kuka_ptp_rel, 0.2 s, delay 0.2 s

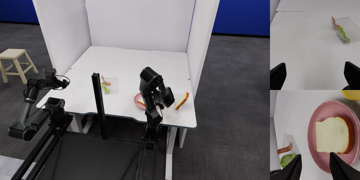R joints -48 74 -8 -96 -56 108, 232 -291 132, 75 42 -52, -32 -46 -83, 41. L joints 0 0 -30 1 66 -2, 102 306 268, 85 -2 -53, -1 -100 2, 86. Camera -754 -336 912, 79 14 -59, 18 -98 0

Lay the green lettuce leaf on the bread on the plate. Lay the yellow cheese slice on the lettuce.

R: PTP_REL {A1 5.41, A2 -3.80, A3 0.09, A4 4.08, A5 5.88, A6 -4.49}
R: GRIP(29.8)
L: PTP_REL {A1 -4.86, A2 10.16, A3 -1.45, A4 0.78, A5 -2.24, A6 -3.50}
L: GRIP(32.0)
